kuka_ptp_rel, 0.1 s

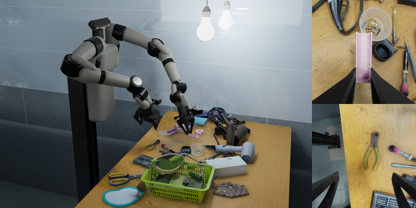R joints -49 78 -61 -129 22 37 -53, 334 -172 130, -8 36 -93, 98 -13 -14, 81. L joints -76 2 -103 -57 120 20 8, 510 -62 71, 35 -37 -86, -47 -87 18, 21. Camera 910 -1656 823, -32 88 -34, 94 34 0

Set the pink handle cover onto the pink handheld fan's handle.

R: PTP_REL {A1 1.21, A2 -0.14, A3 1.56, A4 2.52, A5 3.29, A6 -2.85, A7 -0.69}
R: GRIP(76.4)
L: PTP_REL {A1 -0.05, A2 1.94, A3 0.12, A4 -1.79, A5 -0.39, A6 -2.00, A7 -2.44}
L: GRIP(11.2)
